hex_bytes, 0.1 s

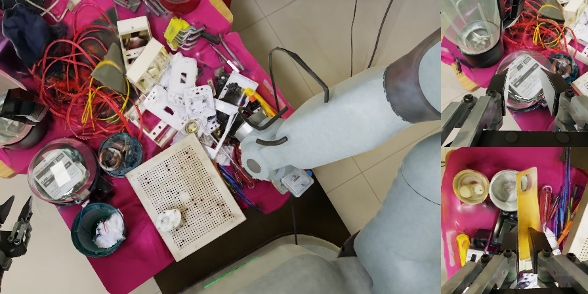R 86 953 105, 1 100 5, -73 4 -69, 11. L -380 818 13, 3 64 76, 100 0 -4, 33. Camera 1060, 0 99 14, 100 0 0

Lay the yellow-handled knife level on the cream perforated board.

8189597F58178158B6FFF800800800800800800ABF
